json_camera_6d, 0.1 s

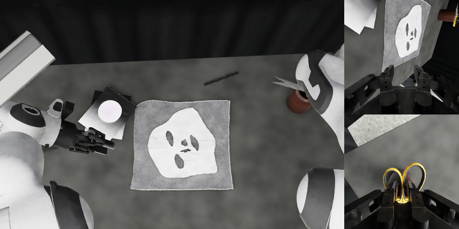R 459 -70 1214, 0 32 95, -37 88 -30, 19. L -195 96 1156, 80 32 51, 60 -39 -70, 40. Camera 1268, 0 -32 -95
{"right": {"position": [0.459, -0.070, 1.214], "rotation": [0.929, 0.351, -0.114, -0.369, 0.880, -0.297], "gripper": 0.019}, "left": {"position": [-0.195, 0.096, 1.156], "rotation": [0.027, -0.866, 0.500, 0.600, -0.386, -0.701], "gripper": 0.040}}

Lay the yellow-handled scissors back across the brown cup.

{"right": {"position": [0.460, -0.070, 1.212], "rotation": [0.929, 0.352, -0.115, -0.370, 0.880, -0.299], "gripper": 0.024}, "left": {"position": [-0.195, 0.096, 1.156], "rotation": [0.026, -0.866, 0.500, 0.601, -0.386, -0.700], "gripper": 0.040}}
